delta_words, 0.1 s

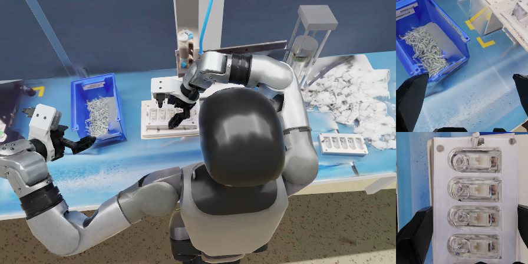R -77 571 420, -49 87 -5, -8 1 100, 72. L -296 530 333, 34 60 72, 92 -4 -40, 81. Camera 740, 0 84 54, 100 0 0

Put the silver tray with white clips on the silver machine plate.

R right 0 close 15 L right 0
